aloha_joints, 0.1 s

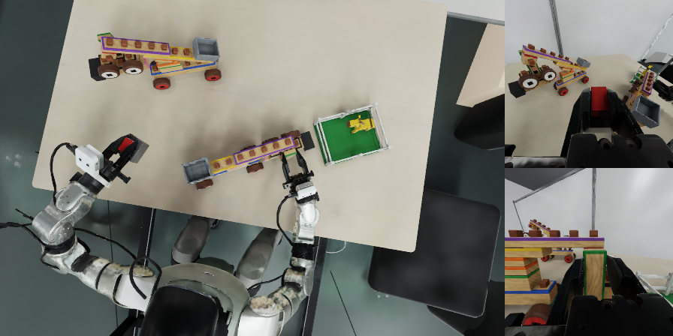R joints -23 -29 13 20 39 -25 28, 382 -128 137, 81 53 26, 55 -84 1, 31. L joints -8 77 48 -18 -97 63 2, 304 237 271, 90 -34 -26, -32 -94 12, 20. Camera 268 -50 935, 7 1 -100, 25 -97 0
[-0.137, 1.338, 0.832, -0.319, -1.696, 1.103, 0.038, 0.24, -0.401, -0.505, 0.225, 0.346, 0.684, -0.442, 0.486, 0.38]

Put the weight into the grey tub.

[-0.217, 1.355, 0.742, -0.326, -1.697, 1.050, -0.093, 0.00, -0.401, -0.505, 0.225, 0.346, 0.684, -0.442, 0.486, 0.00]
